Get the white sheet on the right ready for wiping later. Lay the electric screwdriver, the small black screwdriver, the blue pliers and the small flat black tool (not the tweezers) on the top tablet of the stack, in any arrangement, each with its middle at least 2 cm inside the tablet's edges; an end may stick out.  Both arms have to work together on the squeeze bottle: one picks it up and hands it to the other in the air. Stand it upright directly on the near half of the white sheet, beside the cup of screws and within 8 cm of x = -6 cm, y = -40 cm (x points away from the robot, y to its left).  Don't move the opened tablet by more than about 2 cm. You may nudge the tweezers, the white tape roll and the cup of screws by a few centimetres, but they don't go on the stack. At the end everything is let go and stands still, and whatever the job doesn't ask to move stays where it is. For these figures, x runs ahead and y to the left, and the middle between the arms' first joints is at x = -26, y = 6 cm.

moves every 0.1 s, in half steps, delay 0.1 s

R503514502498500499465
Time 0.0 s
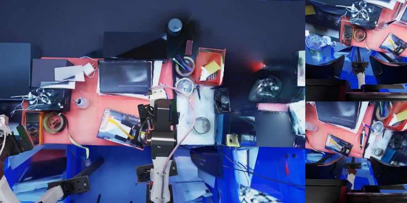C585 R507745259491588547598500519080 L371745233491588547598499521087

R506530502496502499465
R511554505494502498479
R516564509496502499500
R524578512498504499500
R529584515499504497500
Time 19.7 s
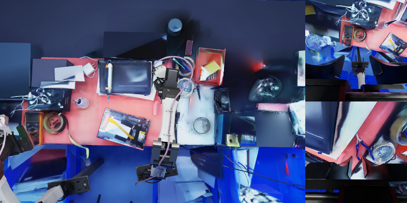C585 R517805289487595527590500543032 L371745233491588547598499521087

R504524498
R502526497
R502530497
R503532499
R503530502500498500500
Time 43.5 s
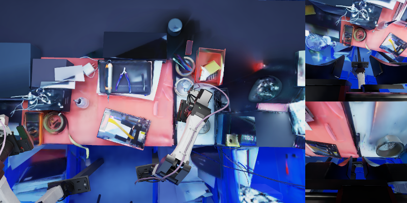C585 R538797255482598506596519479034 L371745233491588547598499521087

R496548519507490507500
R495546518504492508500
R493532514504494508500
R489522512503494507500
R488512506503494507500
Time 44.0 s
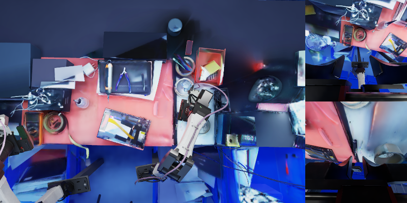C585 R539805257482598508597519482034 L371745233491588547598499521087

R486508503502494508500
R484506499500494507500
R484504499499494509500
R484504499499494509500
R484502499499494509500
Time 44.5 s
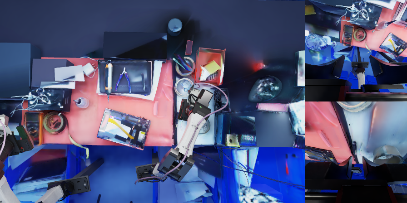C585 R540806258482598509597519483034 L371745233491588547598499521087

R485502497500496507500
R488500496498498506500
R491498496
R493498495
R496498495
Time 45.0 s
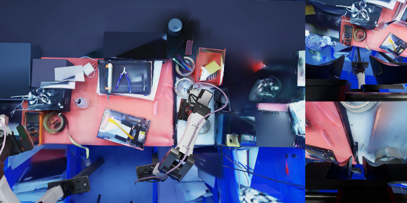C585 R538806258479597510596522484034 L371745233491588547598499521087

R496498495
R497498493
R498498496
hold
hold
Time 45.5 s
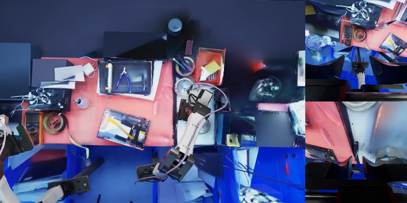C585 R538806257479597508596522484034 L371745233491588547598499521087

hold
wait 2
R500512507
R499524512
R497536515
R495542518
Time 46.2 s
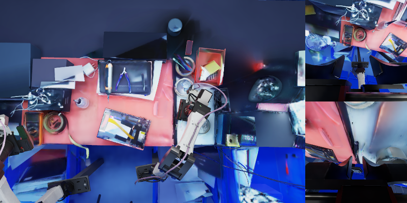C585 R537808257477597506596523484034 L371745233491588547598499521087

R496544517505500496500
R497544515508502496500
R500540514508504496500
R500538514508504496500
R500532517508504496500
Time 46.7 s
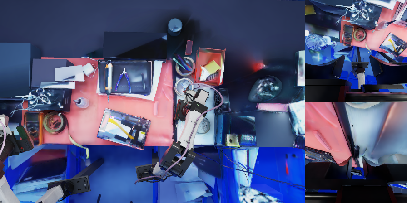C585 R536815257477597505596523485034 L371745233491588547598499521087

R500526517508502496500
R501518516507504497500
R503514514505504496500
R502512511505504496500
R502512511505504496500
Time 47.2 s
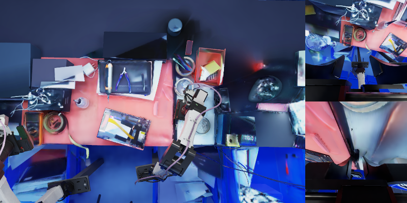C585 R535817258478597506596523485034 L371745233491588547598499521087

R503512509505502496500
R502508508
R501508506504502498466
R501508506503502499466
R505506503502500497481
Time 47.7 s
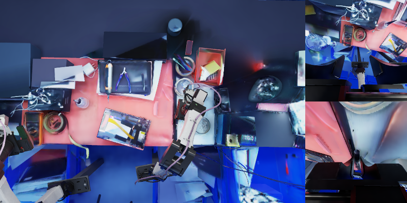C585 R535817259477597507596524484018 L371745233491588547598499521087

R508508503502500494483
R508508503501500496483
R508508503501500496483
R508508503
R508508503
R508508503
R506508502
R504508501
R506508502
R504508501
R503508502
R502492504502500494490 L511512505504500501491
R500476507500500490490 L521524512509502501491
R495450511499500484490 L540542523518502503494
R491422516499500480490 L551542535530502506500
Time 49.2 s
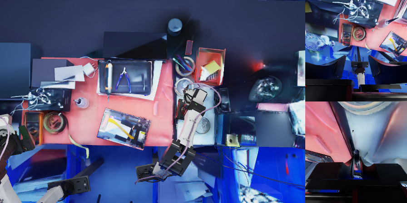C585 R535817259480598506596521484018 L374751233493589545598498519079

R486384524501500474490 L562550550543502508500
R481350524501502471490 L567556566552500509500
R460336530503502471490 L577568582559498509500
R438340533502502472490 L582572596565496508500
R410374542504502481490 L585570605570494507500
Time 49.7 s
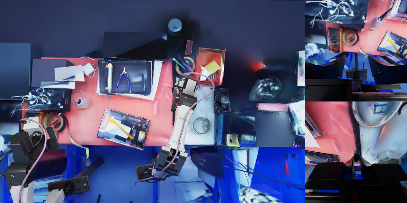C585 R528798271496599510599505489018 L393773237495581559600500508079

R395404549506502487490 L585564610574492505500
R391438556507502493490 L581552612578492503500
R392462564505502496490 L578542612580490500500
R395470571507502497490 L557534610577490497500
R395466578512500496490 L543532603574488495500
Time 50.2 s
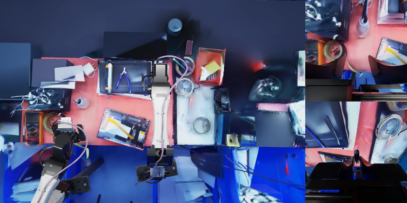C585 R500787291499598521600502496018 L411801249494560580600506503079

R400462574512500496490 L521514592569488492500
R405462570513500495490 L514496582567490491500
R429488553508502496490 L508476573560492491500
R451514536499502494490 L507468561553494493500
R483534515491504496490 L504460547545496495500
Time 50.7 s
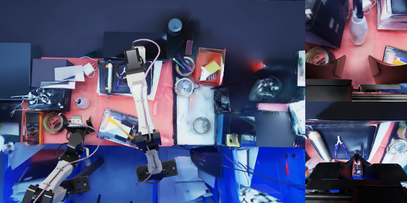C585 R481787307498595530600502501018 L413811259493541591600503507079

R500540507489504495490 L500462534537496496500
R511532495489504495490 L498464523528498498500
R512520496492504497490 L499470516520498499500
R512510496495504497490 L496476509514498500500
R512506496497504498490 L495484507512496501500
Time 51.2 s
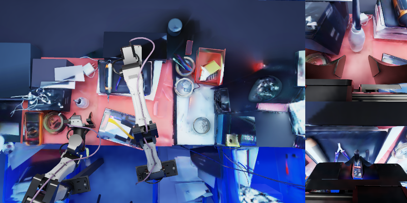C585 R480795307499597525600500500018 L413808262493532595600500507079

R512502494 L495486504509496501500
R512500496 L493490503509496501500
R510494500 L496492502506498502500
R510494500 L497494501
R510494500 L499494502
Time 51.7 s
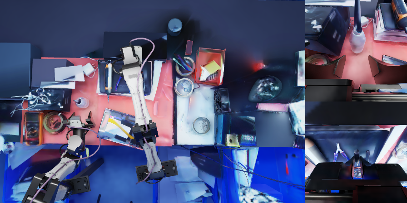C585 R480796307500597523600500500018 L413807263492528596600500508079

R510494500
R508494498
R507494497
R507494497
R507494497
R506494499
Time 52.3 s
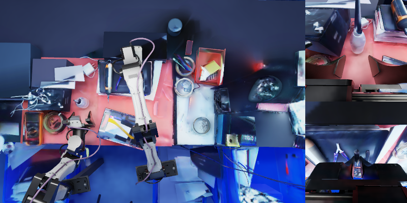C585 R480796307500597523600500499017 L413806263492528596600501508079

R506494499
R504494501
R504494501
R504494501
R504494501
R504494501
R504494501
R504494501
R504494501
R504494501
R502496501
R496496499
R490496498
R488496496
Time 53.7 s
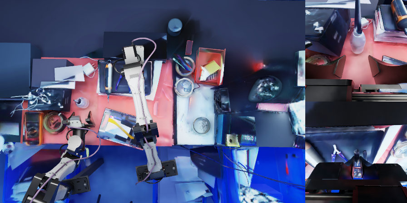C585 R482796307502597524600498498017 L413806263492528596600501508079

R488496496
R485498497 L501508513
R485502497 L502514526
R488502496498498503514 L503520541
R488502496498498503510 L505520557
R488502496498498503508 L502504567507500497500
R488506496 L501496569511500495500
R488492492501498503500 L501490562511502495500
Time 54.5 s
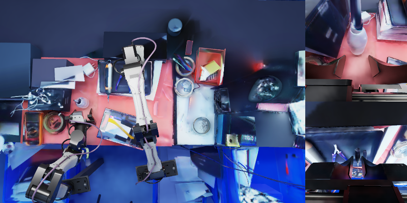C585 R482795307502597524600498498027 L412813269490532594600502509079

R488476489 L502492557509502497500
R487446484506498502500 L501492547509502497500
R488418479510496502500 L503492541508502498500
R484400467519488508500 L502492533508502498500
R482388456527478514500 L501488527508502498500
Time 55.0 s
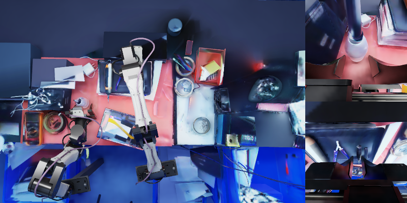C585 R481788303501597525600499501027 L413814273491531595600502509079

R475404441534458521500 L499488526508502498500
R464430451543442530500 L499488526508500498500
R454458458548430533500 L500488524509500497500
R444470468550422537500 L501490520507500497500
R441470473553420539540 L501492513506502499460
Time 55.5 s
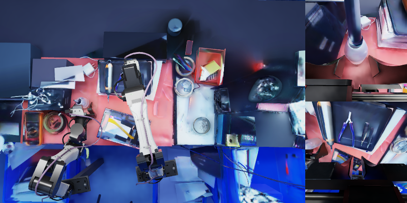C585 R478779286480592534595510529027 L413813275491529595600501509079

R439464472555418540540 L500494507503502499460
R440458468558418540537 L501498503503500499460
R443456463559416541515 L502500501501500498460
R446456458556418542508 L502500501501500498460
R447458454556416542500 L502500501500500500460
